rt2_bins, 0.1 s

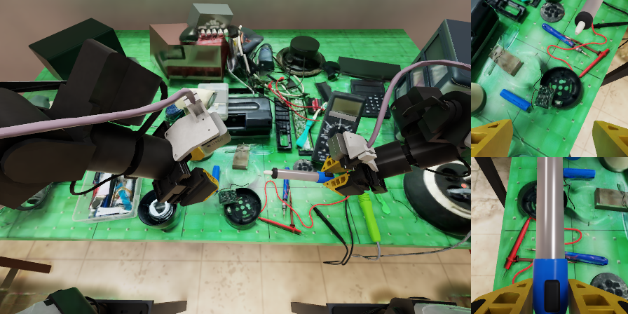R 257 -181 154, 3 72 -69, 100 -1 4, 22. L 235 63 228, 28 -56 -78, -89 -46 1, 56. Camera 53 3 550, 54 2 -84, 1 -100 -1

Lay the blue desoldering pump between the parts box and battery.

0 127 138 126 129 127 133 255 128 121 123 127 127 119 121
